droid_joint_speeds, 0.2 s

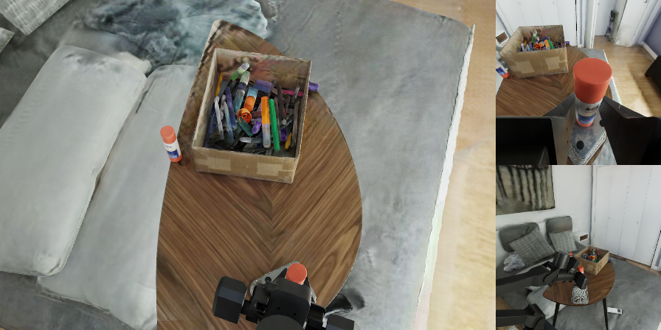R joints -9 44 29 -15 0 0, 286 -46 164, 86 -14 -50, -15 -99 0, 22. Camera 152 0 811, 43 7 -90, 17 -98 0

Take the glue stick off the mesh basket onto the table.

[0.07, -0.01, 0.05, -0.05, 0.07, 0.03, 0.81]
